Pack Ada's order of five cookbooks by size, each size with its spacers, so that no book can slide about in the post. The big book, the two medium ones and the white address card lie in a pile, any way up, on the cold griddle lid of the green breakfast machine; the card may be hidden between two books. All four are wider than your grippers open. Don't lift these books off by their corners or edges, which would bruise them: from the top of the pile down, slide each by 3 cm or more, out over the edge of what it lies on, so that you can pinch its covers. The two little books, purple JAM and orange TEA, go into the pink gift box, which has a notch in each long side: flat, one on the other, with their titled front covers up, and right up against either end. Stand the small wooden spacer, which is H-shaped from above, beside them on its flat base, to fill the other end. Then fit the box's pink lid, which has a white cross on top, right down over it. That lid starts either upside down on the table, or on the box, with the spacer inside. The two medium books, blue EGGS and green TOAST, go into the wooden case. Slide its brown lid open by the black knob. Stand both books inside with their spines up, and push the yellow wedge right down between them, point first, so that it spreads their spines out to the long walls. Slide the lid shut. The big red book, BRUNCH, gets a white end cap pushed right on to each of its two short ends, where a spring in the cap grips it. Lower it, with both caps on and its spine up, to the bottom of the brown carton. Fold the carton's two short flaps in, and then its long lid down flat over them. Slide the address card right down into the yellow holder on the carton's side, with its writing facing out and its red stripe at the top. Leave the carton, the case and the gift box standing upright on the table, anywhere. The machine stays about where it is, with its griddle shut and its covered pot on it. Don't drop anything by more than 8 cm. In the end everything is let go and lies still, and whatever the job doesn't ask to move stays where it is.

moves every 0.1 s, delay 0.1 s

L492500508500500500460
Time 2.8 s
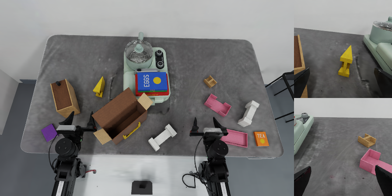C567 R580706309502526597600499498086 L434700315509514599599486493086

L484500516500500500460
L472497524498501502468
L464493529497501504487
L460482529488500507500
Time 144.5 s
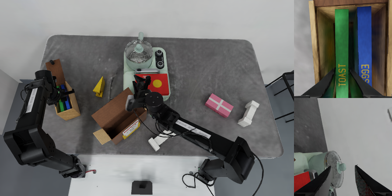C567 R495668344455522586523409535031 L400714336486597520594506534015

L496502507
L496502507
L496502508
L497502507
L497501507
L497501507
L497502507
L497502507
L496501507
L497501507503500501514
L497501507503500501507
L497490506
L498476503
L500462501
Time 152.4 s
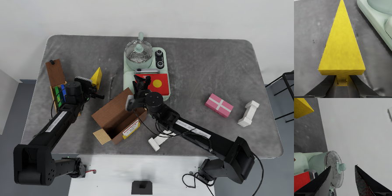C567 R495669344455522586523409535031 L442706354521561576594507468010

L481479499501515529492
L480481498501517530492
L481483497501518530492
L481483497500518531492
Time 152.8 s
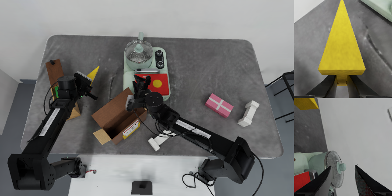C567 R495669344455522586523409535031 L435698354514565575578539452010

L480484497499518531492
L480484496499519530492
L481486494498519529492
L481486494497520529492
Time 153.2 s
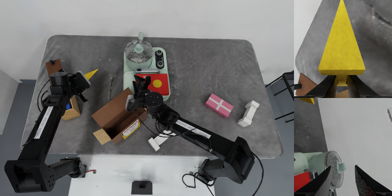C567 R495669344455522586523409535031 L428692353505568573546563438010

L482486493496520529492
L482487492495520529492
L482488491494520528492
L482489491494521528492
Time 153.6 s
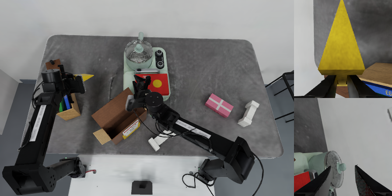C567 R495669344455522586523409535031 L420687352498571571504571429010

L483489490493521528492
L483489489493521527492
L483490488492522527492
L484491488491522527492
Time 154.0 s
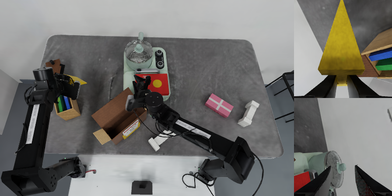C567 R495669344455522586523409535031 L414682349491573567462560430010

L484493487490522526492
L484493486489522525492
L484495486488523525492
L485497486488523525492
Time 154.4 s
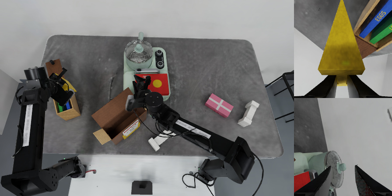C567 R495669344455522586523409535031 L407679345485576563428535440010

L487502486488521523492
L488504487489519520492
L491512491492514514492
L494520493494510510492
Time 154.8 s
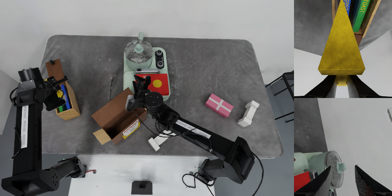C567 R495669344455522586523409535031 L403679342479578559410508458010

L497514497497505505492
L497502499499502503492
L498498500
L498499499
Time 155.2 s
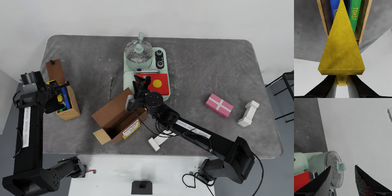C567 R495669344455522586523409535031 L402684341479579558407501464010

L498499499
L498499499
L499499499
hold
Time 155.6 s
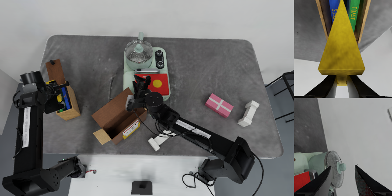C567 R495669344455522586523409535031 L402684341478579558407500464010

hold
hold
hold
hold
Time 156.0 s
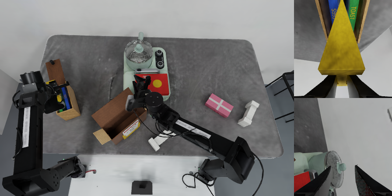C567 R495669344455522586523409535031 L401684341478579558407500464010

hold
L499511500
L497523500500499500492
L498531501
L499531502
L499531503
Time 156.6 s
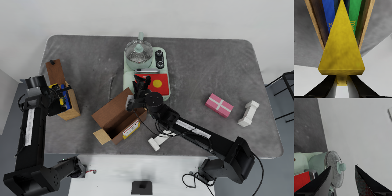C567 R495669344455522586523409535031 L401693340477580556407500463010

L500531504
L500531504
L500532504
L500526504
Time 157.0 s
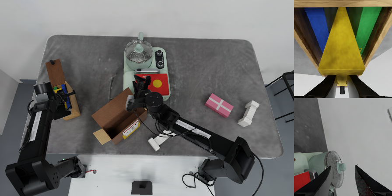C567 R495669344455522586523409535031 L401706340477580556407499463010

L500521503
L500515503
L500514502
L500508502
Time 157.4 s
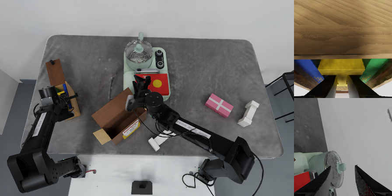C567 R495669344455522586523409535031 L401714340477579557407500463010

L500504501
L501504500
L501504500
L501503500
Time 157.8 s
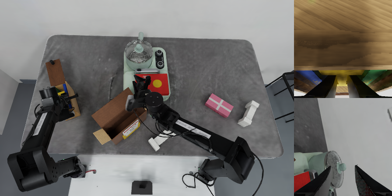C567 R495669344455522586523409535031 L401714341477578558407500463010

L501503499
L501503499
L501503499
L501503499
L501503499
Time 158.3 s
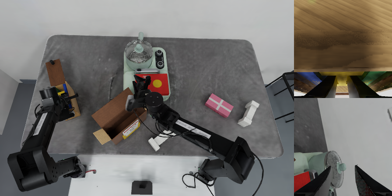C567 R495669344455522586523409535031 L401714341477578558407500463010

L501502499
L501502498
L501502498
L501502498499500499514
L501502498499500499509
L504492492499500500505
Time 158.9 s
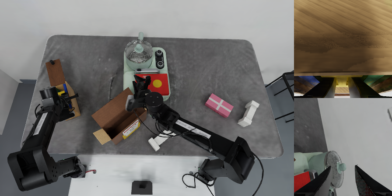C567 R495669344455522586523409535031 L401715341477578558407500463012

L507482485
L507472485
L503462493
L500455501504496497500
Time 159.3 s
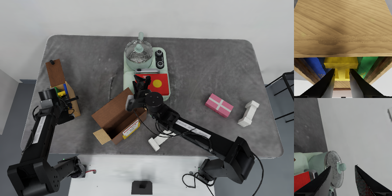C567 R495669344455522586523409535031 L403709336478580556407499464017

L499453504505493494500
L497461511507486487500
L496471517508480480500
L495479522510476475500
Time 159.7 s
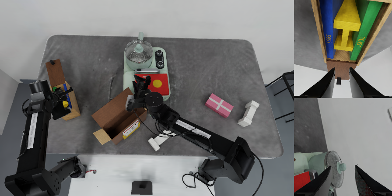C567 R495669344455522586523409535031 L403695338480580556413511453017

L494482525511473474500
L493485527510472473500
L492486527510472472500
L491488527510473472500
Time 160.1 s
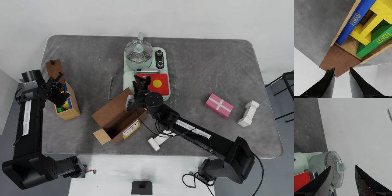C567 R495669344455522586523409535031 L400692347488582557441540430017

L490489527510473472500
L489491528509472471500
L489492528508472471500
L488493527507473471500
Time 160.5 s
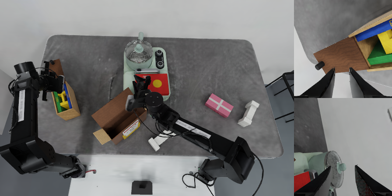C567 R495669344455522586523409535031 L396692356496581558487557419017

L488494527507473471500
L487495526507473470500
L486495526506473470500
L485494526506474471500
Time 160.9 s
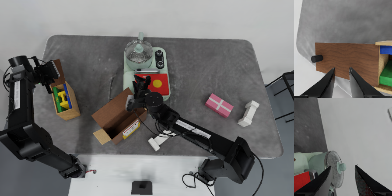C567 R495669344455522586523409535031 L392694364504580560536555424017

L485495526505474471500
L485496524504474470500
L484496523504474469500
L485496521503476470500
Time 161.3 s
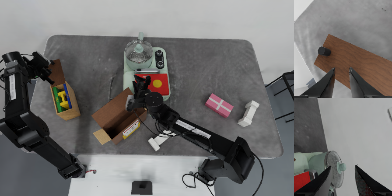C567 R495669344455522586523409535031 L386696373512577563576534444017

L484495520502477472500
L488494515502482478500
L491493512503486483500
L496491509503493490500
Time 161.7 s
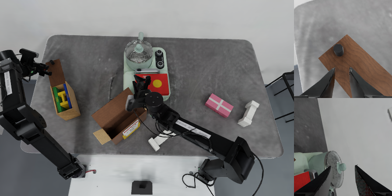C567 R495669344455522586523409535031 L381699378518574565595505468017

L497490507504498496500
L498490505504500500500
L498490505504500501500
L498491505504500501500
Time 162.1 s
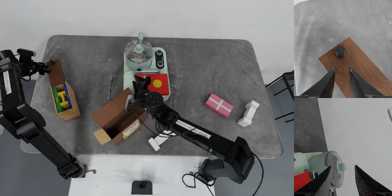C567 R495669344455522586523409535031 L381699378520573565596499472017

L498491505504500501500
L498491504503501501500
L499493503
L500496502
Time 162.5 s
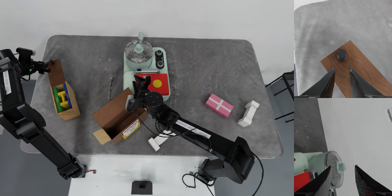C567 R495669344455522586523409535031 L380697380520571567596500472017

hold
hold
L501508507500500500524
L503516515500500500524
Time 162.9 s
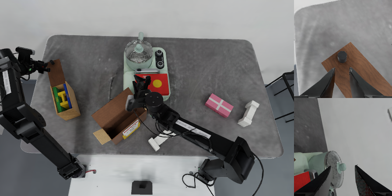C567 R495669344455522586523409535031 L380696380520571568596500472022

L504521521500500500513
L505522523
L502516518
L500512514
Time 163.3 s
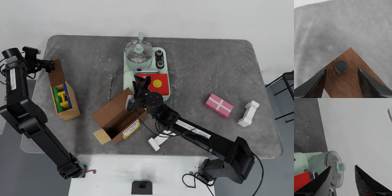C567 R495669344455522586522409535031 L383704386521571567596499471040

L499506508
L498503504
L498502502
L499502501
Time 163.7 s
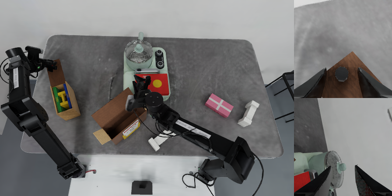C567 R495669344455522586522409535031 L383706389521571567596499471040

L499502501
L498502501
L499502501
hold
hold
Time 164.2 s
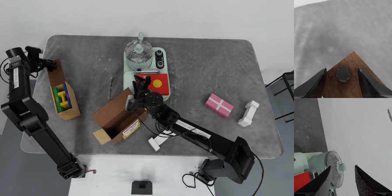C567 R495669344455522586522409535031 L383706389520571567596500472040

hold
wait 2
L500500500501500500460
L500500500501500500460
L501500499500500500475
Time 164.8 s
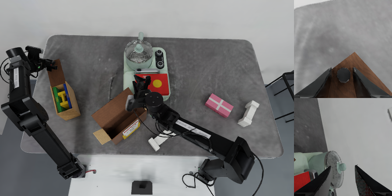C567 R495669344455522586522409535031 L383706389520571568596500472021

L500499499500500500485
L500499499500500500485
L500499499500500500485
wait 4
L503500493
L506500487
L510500478
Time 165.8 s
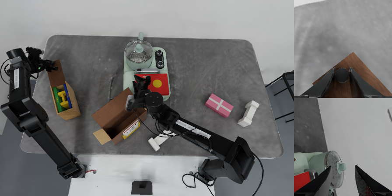C567 R495669344455522586522409535031 L383706387520571568596500472016

L513501471
L514501467
L514500467
L515500468
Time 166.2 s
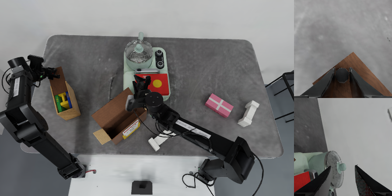C567 R495669344455522586522409535031 L388706375520571568596500472016

L515501468
L514501468
L514501468
L512500474
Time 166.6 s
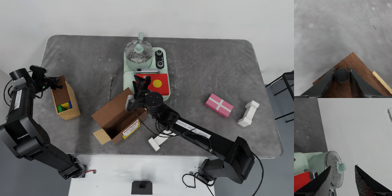C567 R495669344455522586522409535031 L394706361520571568596500472016

L509500480
L506500486
L505500489
L502500495
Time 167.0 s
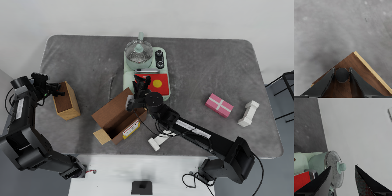C567 R495669344455522586522409535031 L397706353520571568596500472016

L501501498
hold
hold
R513499497500495500510 L501500499499501500521
R526498494499491500510 L501500499499501500521
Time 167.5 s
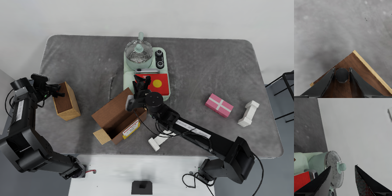C567 R496669343454522586522409535033 L397706353519571568596500473018

R545498490502485501506 L500488496500500500516
R555501486504480501500 L499475495
R557511498510477499500 L500461493500500499500
R553518510517475499500 L501456491
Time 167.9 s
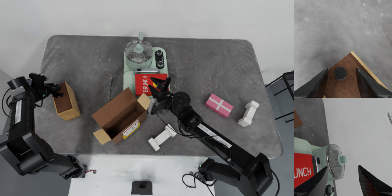C567 R516670341440520577517409537040 L397700351519571568596501472036

R546530522520477498500 L520465502495500489500
R541534528521480497500 L538477514491499482500
R539541524520484497500 L558492524485497475500
R539546518519487497500 L566500526481494473500
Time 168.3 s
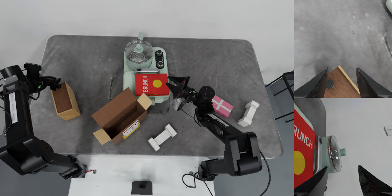C567 R536685350423509563507403523040 L405688354527572563595487473036

R536547508517489497500 L570507524479493474500
R534548500515491496500 L570509521478492476500
R524539494511492496500 L570511517477492480500
R517530492508494497500 L571512513476492482500
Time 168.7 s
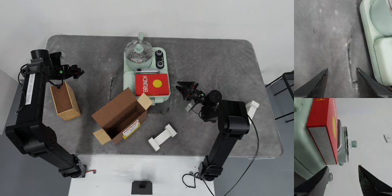C567 R550705354416502554502400506040 L433690363546576546588455487036

R508515494505496499500 L572514506475492485500
R503506497 L572515502474492487500
L572515496474492490500
L571515492474492492500
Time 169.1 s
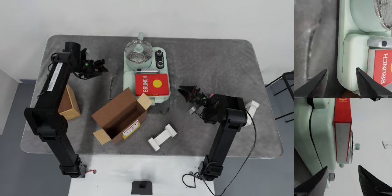C567 R553710352414500550500400499040 L461695365556579525580440510036

R500503499 L566514487475492495500
R500503499 L562513484476492497500
R500502499 L548510484480493499500
R500502499 L536508485484495500500
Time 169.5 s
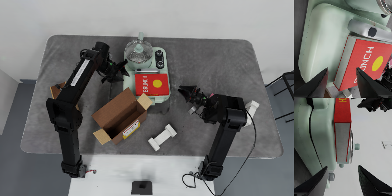C567 R553710352414500550500400499040 L487699359559580506575442533036

L517505492491496500500
L504504497496498501500
L499503500
L499503500
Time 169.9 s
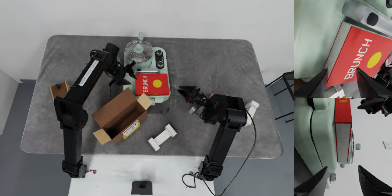C567 R553711352414500550500400500040 L494700356559581500574446541036

L499503500
L499503500
L499502500
L499502501
hold
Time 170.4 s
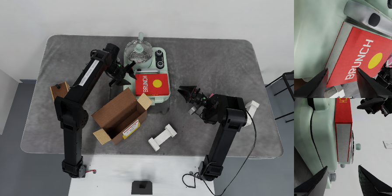C567 R553711351414500550500400500040 L493701356559581500574447541036

hold
hold
hold
R492500505 L500502500499500500465
